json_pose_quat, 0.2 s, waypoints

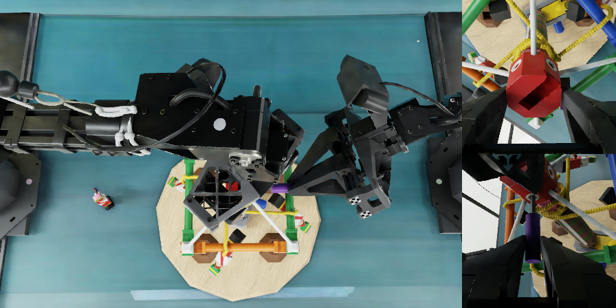R -47 -79 245, -29 82 -50, 86 0 -51, 12. L -53 -6 258, 0 0 -100, 71 -70 0, 42. Camera -160 12 775, 28 -1 -96, 0 -100 1
{"right": {"position": [-0.047, -0.079, 0.245], "rotation": [0.479, -0.692, -0.519, -0.149], "gripper": 0.012}, "left": {"position": [-0.053, -0.006, 0.258], "rotation": [0.001, 0.923, 0.384, 0.002], "gripper": 0.042}}

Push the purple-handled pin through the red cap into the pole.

{"right": {"position": [-0.046, -0.071, 0.245], "rotation": [0.480, -0.695, -0.514, -0.148], "gripper": 0.000}, "left": {"position": [-0.052, -0.006, 0.258], "gripper": 0.032}}
